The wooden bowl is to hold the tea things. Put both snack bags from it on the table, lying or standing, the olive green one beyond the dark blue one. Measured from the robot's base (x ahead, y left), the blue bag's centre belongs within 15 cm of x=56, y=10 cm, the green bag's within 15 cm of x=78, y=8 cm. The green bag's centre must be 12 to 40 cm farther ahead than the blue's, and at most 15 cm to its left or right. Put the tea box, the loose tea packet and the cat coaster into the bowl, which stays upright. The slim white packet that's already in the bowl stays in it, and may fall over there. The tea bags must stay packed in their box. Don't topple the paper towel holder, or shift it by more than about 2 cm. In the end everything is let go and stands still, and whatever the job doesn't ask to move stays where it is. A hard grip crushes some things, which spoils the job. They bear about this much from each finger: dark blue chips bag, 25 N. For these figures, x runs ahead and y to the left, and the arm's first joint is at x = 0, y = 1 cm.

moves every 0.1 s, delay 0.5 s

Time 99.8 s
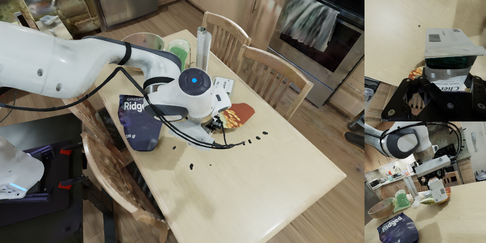C555 R515667370514594530411499545069e397563330

R455495576502494497490
R456495576501494497490
R457495576501494497490
R458495575501494497490
R459496575501494497490
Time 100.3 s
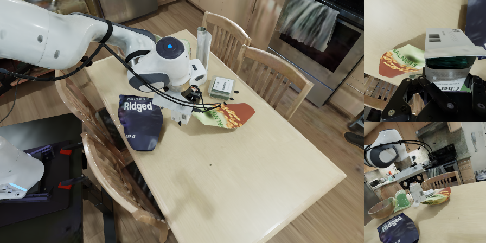C555 R498667401511594531407499536069e392557339

R460496575501494497490
R461496577501494497490
R463497579502493497490
R466497582503493497490
R469498584503493498490
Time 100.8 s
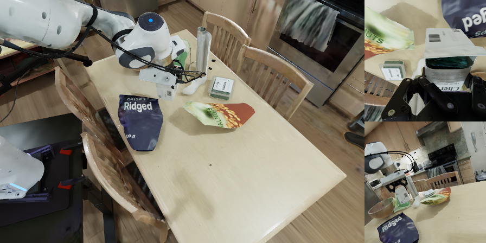C555 R482666431508594532404499527069e389556349

R470500585503493498490
R471501585503493499490
R470501585502493499490
R470501585502493500490
R470501586501493500490
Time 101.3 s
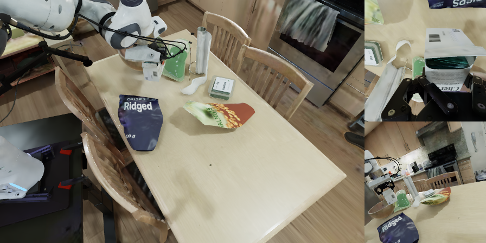C555 R464665458507595532402501518069e387557358

R470503585501493500490
R472505584501494500490
R477518575502495500490
R483529567502496500490
R492547552502497500490
